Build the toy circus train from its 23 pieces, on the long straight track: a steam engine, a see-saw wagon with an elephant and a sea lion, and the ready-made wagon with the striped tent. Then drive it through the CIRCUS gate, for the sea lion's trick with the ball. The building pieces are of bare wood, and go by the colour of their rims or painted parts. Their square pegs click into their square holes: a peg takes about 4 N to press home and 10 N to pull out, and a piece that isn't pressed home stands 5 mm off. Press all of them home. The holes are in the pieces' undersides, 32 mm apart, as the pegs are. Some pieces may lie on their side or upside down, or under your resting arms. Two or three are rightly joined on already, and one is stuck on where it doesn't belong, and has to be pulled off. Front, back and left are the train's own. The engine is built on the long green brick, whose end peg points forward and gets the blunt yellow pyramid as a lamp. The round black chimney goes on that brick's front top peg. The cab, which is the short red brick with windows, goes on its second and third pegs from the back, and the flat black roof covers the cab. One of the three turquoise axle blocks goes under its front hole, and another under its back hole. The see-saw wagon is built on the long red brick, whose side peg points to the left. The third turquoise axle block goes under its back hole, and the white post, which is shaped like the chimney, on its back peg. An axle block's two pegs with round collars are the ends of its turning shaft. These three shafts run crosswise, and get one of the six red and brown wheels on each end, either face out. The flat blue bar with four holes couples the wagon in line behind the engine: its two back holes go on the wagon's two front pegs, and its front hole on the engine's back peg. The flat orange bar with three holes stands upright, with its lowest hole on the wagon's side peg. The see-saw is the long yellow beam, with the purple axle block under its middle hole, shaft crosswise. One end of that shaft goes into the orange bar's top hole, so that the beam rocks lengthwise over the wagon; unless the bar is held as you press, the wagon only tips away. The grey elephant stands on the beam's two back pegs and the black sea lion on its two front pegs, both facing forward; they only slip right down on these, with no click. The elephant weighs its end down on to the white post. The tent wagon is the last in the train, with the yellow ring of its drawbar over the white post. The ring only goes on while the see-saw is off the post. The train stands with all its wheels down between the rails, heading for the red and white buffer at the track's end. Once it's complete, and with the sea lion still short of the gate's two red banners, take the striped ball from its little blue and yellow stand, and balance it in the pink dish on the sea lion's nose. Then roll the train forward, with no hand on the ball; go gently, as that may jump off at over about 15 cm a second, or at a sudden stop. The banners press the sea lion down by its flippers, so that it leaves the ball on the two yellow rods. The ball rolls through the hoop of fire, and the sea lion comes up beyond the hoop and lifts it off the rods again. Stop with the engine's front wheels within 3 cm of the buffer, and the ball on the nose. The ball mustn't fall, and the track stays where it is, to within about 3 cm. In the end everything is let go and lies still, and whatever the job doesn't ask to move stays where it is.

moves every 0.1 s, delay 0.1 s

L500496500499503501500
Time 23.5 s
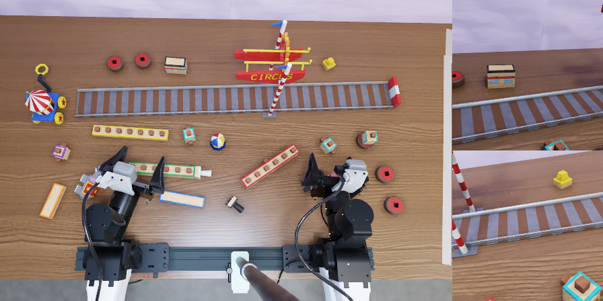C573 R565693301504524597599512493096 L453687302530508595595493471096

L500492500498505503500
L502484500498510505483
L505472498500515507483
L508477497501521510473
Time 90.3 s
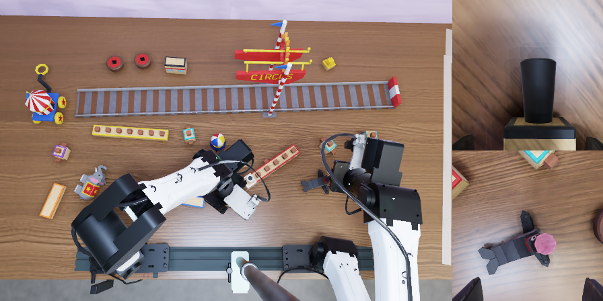C573 R572693292507591541598501483047 L505728279525595481438501422059

L498507497
L497506497
L496506496
L496506496
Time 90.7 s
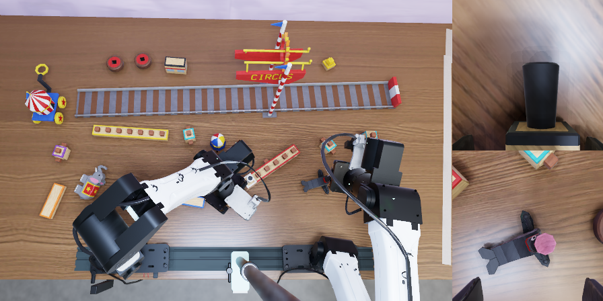C573 R572693292507591541598501483047 L506729279525595481438501422059

L497505497
L499503499
hold
hold
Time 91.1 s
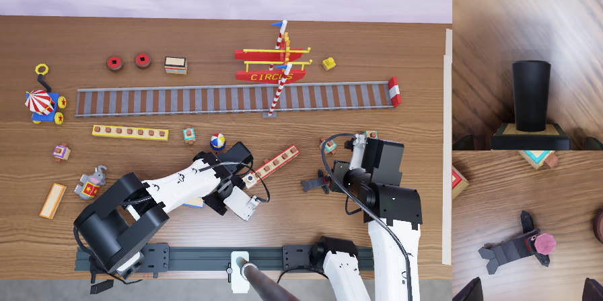C573 R572693292507591541598501483047 L505730278524595481439500421059

hold
L500500499500500500460
L500500499500500500460
L500500499500500500460
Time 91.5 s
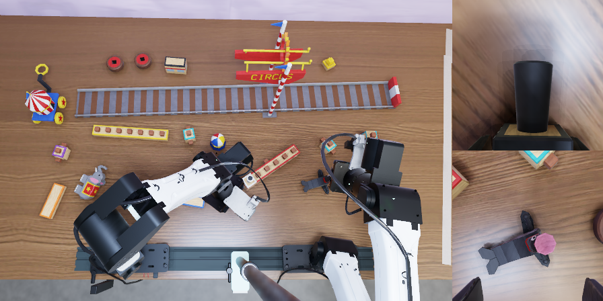C573 R572693292507591541598501483047 L505730278525595481439500421036

L500499500500500500470
L500499500500500500470
L500499500500500500470
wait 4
R492499501500499503500 L500490500
R485498501500499507500 L500480500
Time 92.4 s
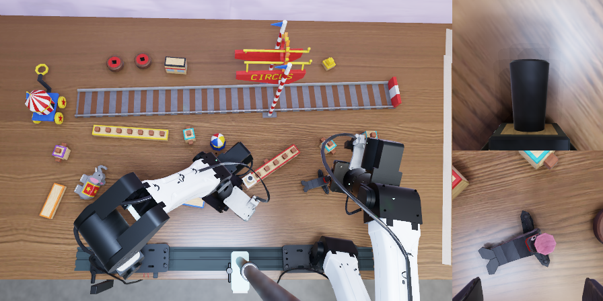C573 R572693292507591541598501483047 L505730278524595481439499421030

R474497501500500512500 L500468500501500494490
R466496501501500517500 L502456502503499487490
R460494502501500522500 L491458500505499479490
R457492502502501525500 L476469496504499476490
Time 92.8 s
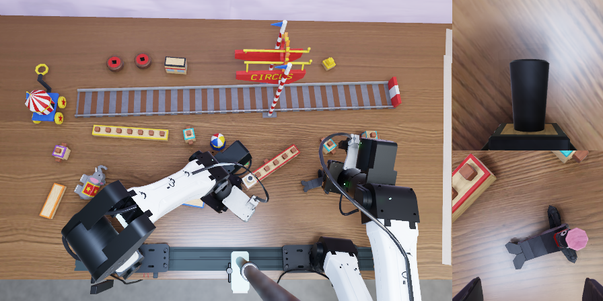C573 R565694292497591541598511483047 L504723277530594482440504420030

R457492502502500527500 L463481496504500476490
R457491502502500527500 L465483501505501474490
R467494502502500522500 L480484506507503477490
R469494503502500520500 L492475514505505481490
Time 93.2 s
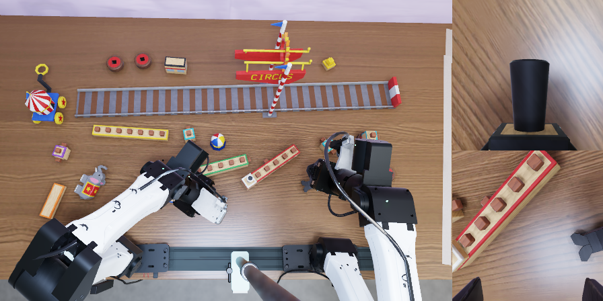C573 R554692292476588542592534482047 L490718276549586486448516416030

R471494504503499519500 L500467521504506483490
R469493504503499519500 L501459527502505484490
R476493504503499515500 L502467521501505488490
R476492505503499515500 L507472519496505492490
